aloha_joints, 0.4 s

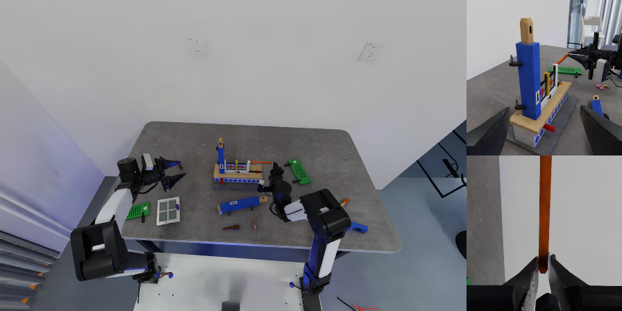R joints 23 108 37 74 20 -91, 456 -181 157, 100 4 -1, 1 2 100, 8. L joints 17 78 46 2 75 30, 343 229 243, 49 -86 -15, -87 -50 1, 64. Camera -105 -5 890, 64 3 -77, 5 -100 1
[0.288, 1.358, 0.809, 0.036, 1.310, 0.515, 0.72, 0.401, 1.882, 0.637, 1.289, 0.351, -1.595, 0.09]

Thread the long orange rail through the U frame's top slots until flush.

[0.288, 1.358, 0.809, 0.036, 1.310, 0.515, 0.73, 0.392, 1.883, 0.630, 1.297, 0.327, -1.583, 0.00]
